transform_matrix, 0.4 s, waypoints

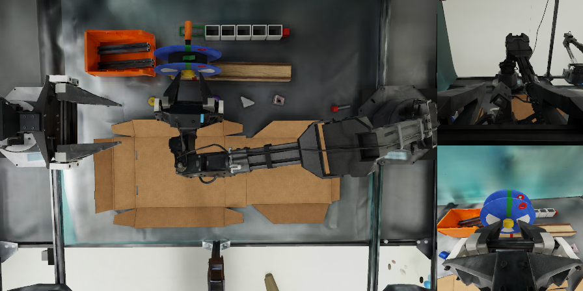R 105 61 121, 95 -2 -32, -2 -100 -2, 41. L -4 177 328, -2 -100 1, -100 2 0, 54. Camera -22 5 864, -3 -1 -100, 0 -100 1
right matrix: 0.320 -0.023 0.947 0.105 -0.025 -1.000 -0.016 0.061 0.947 -0.018 -0.320 0.121; gripper: 0.041
left matrix: 0.000 -1.000 -0.023 -0.004 0.012 0.023 -1.000 0.177 1.000 -0.001 0.012 0.328; gripper: 0.054

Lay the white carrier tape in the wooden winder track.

right matrix: 0.447 0.116 0.887 0.071 0.182 -0.983 0.037 0.019 0.876 0.145 -0.461 0.137; gripper: 0.050
left matrix: -0.001 -1.000 -0.023 -0.004 0.012 0.023 -1.000 0.177 1.000 -0.001 0.012 0.328
